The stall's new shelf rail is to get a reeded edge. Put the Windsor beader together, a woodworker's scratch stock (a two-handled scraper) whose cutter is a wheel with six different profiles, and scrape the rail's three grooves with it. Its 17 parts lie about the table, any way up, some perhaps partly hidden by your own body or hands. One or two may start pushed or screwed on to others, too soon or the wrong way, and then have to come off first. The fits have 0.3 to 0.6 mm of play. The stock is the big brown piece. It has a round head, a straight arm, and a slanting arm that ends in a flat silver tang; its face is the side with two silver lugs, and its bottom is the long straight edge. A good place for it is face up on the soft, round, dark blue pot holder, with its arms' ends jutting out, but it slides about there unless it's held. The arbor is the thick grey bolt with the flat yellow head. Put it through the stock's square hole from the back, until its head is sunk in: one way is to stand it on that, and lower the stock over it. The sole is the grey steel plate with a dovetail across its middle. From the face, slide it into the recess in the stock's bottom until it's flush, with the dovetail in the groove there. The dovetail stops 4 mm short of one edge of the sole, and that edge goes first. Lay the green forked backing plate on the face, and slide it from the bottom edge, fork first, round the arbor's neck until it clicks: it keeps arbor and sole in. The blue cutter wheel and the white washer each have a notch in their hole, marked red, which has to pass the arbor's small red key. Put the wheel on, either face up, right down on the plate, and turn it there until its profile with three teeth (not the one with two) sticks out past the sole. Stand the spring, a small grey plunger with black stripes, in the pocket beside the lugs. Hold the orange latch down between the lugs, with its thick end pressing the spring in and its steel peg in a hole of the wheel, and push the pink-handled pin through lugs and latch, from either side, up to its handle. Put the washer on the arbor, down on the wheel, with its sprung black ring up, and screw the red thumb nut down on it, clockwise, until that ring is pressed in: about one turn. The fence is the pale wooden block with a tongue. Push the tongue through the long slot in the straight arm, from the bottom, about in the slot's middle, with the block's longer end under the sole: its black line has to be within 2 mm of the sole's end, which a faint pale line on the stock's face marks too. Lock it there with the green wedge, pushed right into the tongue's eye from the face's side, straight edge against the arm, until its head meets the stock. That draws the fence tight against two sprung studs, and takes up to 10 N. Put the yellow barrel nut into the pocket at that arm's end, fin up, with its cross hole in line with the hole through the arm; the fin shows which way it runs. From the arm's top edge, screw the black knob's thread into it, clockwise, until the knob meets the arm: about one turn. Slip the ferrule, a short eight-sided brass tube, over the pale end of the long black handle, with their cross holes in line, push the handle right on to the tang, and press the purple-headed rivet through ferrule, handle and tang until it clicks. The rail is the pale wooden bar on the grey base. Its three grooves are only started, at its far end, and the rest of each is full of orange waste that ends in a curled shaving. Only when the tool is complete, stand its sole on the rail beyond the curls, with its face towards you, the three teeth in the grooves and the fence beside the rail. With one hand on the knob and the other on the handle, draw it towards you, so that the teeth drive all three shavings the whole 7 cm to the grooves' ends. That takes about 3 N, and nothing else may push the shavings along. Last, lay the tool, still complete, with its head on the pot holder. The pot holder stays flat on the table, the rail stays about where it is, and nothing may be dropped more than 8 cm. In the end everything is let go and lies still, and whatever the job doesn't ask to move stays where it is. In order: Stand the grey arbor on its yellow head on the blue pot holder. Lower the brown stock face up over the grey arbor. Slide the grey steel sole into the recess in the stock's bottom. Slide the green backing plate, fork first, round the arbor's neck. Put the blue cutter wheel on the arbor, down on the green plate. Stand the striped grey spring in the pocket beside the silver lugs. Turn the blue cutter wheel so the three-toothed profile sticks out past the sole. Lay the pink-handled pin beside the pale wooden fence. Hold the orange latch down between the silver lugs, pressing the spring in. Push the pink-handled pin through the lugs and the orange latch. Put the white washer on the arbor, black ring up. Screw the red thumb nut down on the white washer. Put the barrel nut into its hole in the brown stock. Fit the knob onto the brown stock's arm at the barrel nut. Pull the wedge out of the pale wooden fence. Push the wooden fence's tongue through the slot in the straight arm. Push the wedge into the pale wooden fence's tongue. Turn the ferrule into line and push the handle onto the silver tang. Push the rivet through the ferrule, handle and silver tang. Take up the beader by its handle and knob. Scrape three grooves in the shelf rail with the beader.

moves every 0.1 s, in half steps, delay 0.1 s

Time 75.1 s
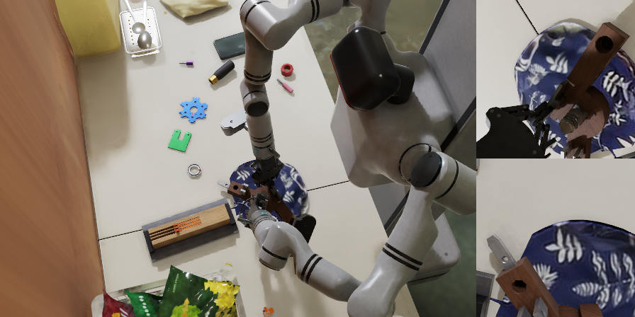C563 R523836405515597479582500557005e513705435 L510823386488579560465553423035e562745306

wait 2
R500506500
R500512500498500500496
R500512500
R500506500
hold
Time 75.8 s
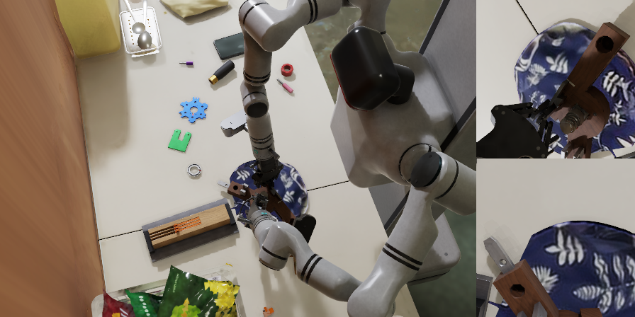C563 R523838405515596478582501557005e512707435 L510823386488579560465553423035e562745306

hold
hold
R502500500500500498514
R500500500500500498506
hold
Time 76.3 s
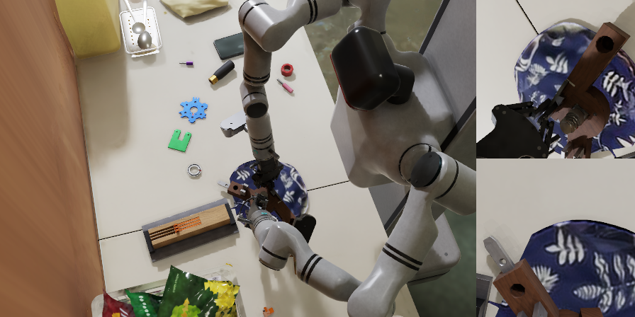C563 R523838404516596478582500557012e512707435 L510823386488579560465553423035e562745306

hold
hold
hold
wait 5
R496480506 L500484500502500500505
R495460510 L500468500502500500505
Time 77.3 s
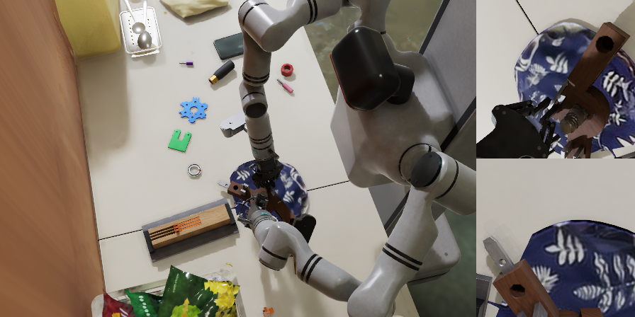C563 R523837405516596478582499557010e512705437 L510822386488579561464554423036e561745305

R469454516500508502500 L500462500
R450458524500516502500 L500464498
R436472529502524502540 L498480498503476482500
R434486529502526502540 L498494498507452463500
R440492526502524502540 L500500500507452463500
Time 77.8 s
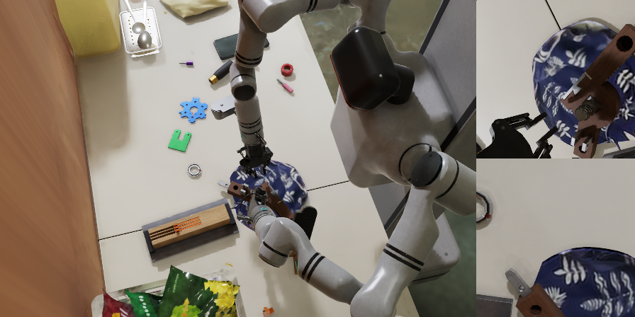C563 R512829411512597477589500546041e511698442 L510815386488578561487560421039e561741304

R440494528502526500524 L500500498507452463500
R436494529500526500512 L500498498507448461500
R438494527500524502500 L500498500507452463500
R442492526502524500500 L500500500507454463500e502510504
R438492529500526500500 L500500498507448459500e504512504
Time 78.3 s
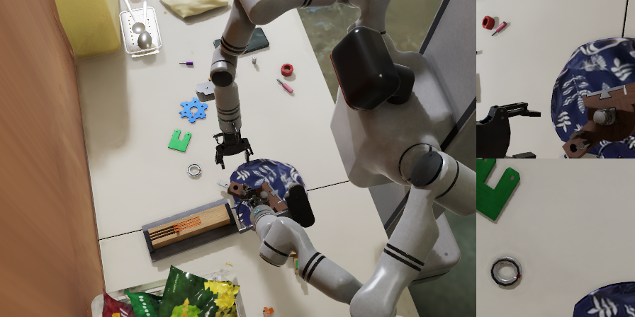C563 R496827419507597477597499525064e509699447 L509815386487578561545559433039e561741303

R440494528500524502500 L500502500507452463500
R442496528500526500500 L500502500507452465500
R438494527500526500500 L500500500509448461500
R440494528500524500500 L502500498507454463500
R442494526498524500500 L500502498507452461500
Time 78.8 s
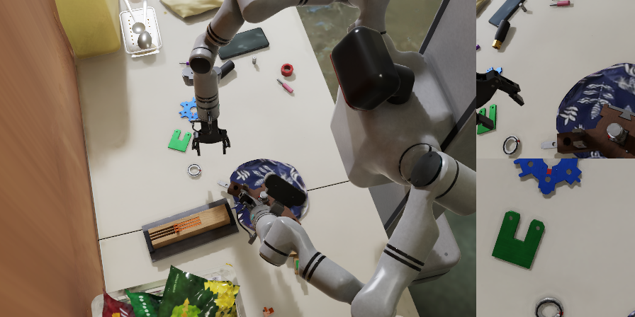C563 R480826426501597477600500503064e507701451 L509815386487578561587538469039e561742304

R440494528498526500500 L500502498507448459500
R442494528500524500500 L500500500507452463500
R442496528498524500500 L500500500507450463500
R442498528498524500500 L500500500509444457500
R452498528498520500500 L500500498507454465500
